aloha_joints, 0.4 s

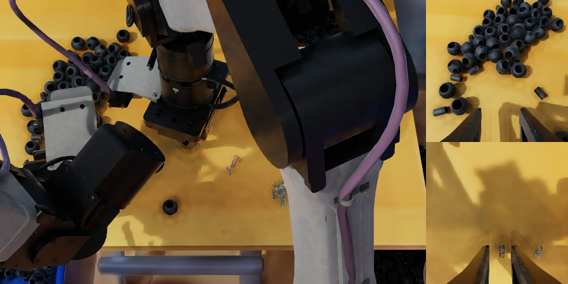R joints 27 109 66 -47 0 -42, 287 -45 19, -2 -1 -100, 94 -35 -1, 17. L joints -49 82 17 7 -43 -46, 249 81 35, 76 16 -63, 19 -98 -1, 31. Camera -150 -74 755, 50 0 -87, 0 -100 0
[-0.849, 1.436, 0.298, 0.131, -0.742, -0.807, 0.34, 0.467, 1.911, 1.145, -0.821, 0.002, -0.739, 0.19]

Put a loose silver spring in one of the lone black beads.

[-0.849, 1.436, 0.298, 0.131, -0.742, -0.807, 0.33, 0.468, 1.925, 1.157, -0.812, -0.003, -0.731, 0.19]
